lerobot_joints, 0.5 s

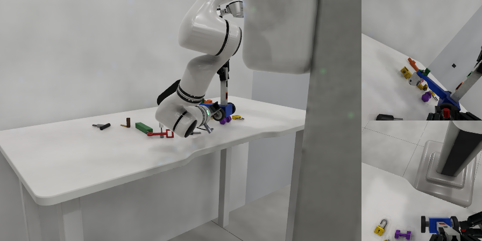R joints 82 103 -127 -67 86 103 -127, 241 -37 189, -23 -8 -97, -30 95 0, 18. L joints 9 -116 120 43 40 67 -69, 225 31 82, 48 -86 -16, -60 -46 65, 23. Camera -465 763 318, 73 -63 -26, -65 -76 0
{"right_j1.pos": 82.2, "right_j2.pos": 102.9, "right_j3.pos": -127.0, "right_j4.pos": -66.6, "right_j5.pos": 85.6, "right_j6.pos": 103.1, "right_j7.pos": -127.0, "right_grip.pos": 29, "left_j1.pos": 9.2, "left_j2.pos": -116.0, "left_j3.pos": 119.9, "left_j4.pos": 42.9, "left_j5.pos": 40.3, "left_j6.pos": 67.0, "left_j7.pos": -69.5, "left_grip.pos": 37}

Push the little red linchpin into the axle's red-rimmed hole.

{"right_j1.pos": 82.2, "right_j2.pos": 102.9, "right_j3.pos": -127.1, "right_j4.pos": -66.6, "right_j5.pos": 85.6, "right_j6.pos": 103.1, "right_j7.pos": -127.0, "right_grip.pos": 0, "left_j1.pos": 11.1, "left_j2.pos": -113.1, "left_j3.pos": 119.7, "left_j4.pos": 43.6, "left_j5.pos": 39.8, "left_j6.pos": 69.9, "left_j7.pos": -69.5, "left_grip.pos": 39}
